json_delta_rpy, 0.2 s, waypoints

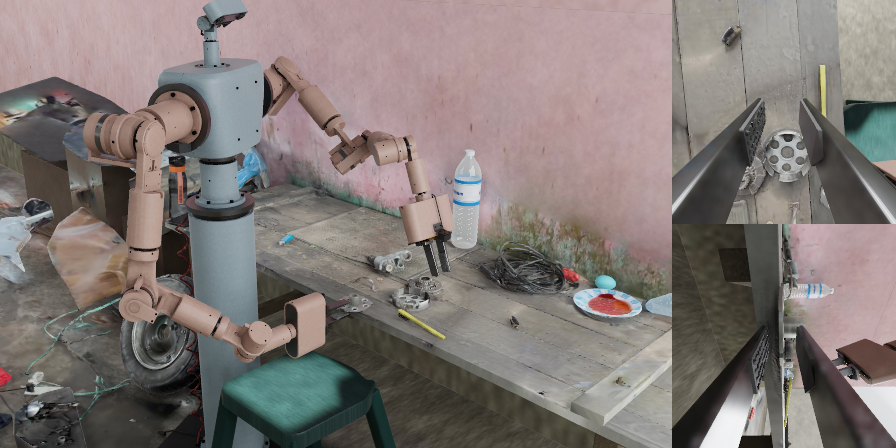R 361 -17 3, 44 90 -1, 1 0 100, 25. L 604 39 130, 33 -20 -92, -52 -85 0, 32. Camera 940 -1679 884, -32 88 -34, 94 34 0

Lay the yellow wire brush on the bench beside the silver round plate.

{"right": {"position": {"x": -3.4, "y": -8.1, "z": 1.3}, "rotation": {"roll": 0.0, "pitch": -0.1, "yaw": 0.0}}, "left": {"position": {"x": 0.0, "y": 0.0, "z": 0.1}, "grip": 0.40}}
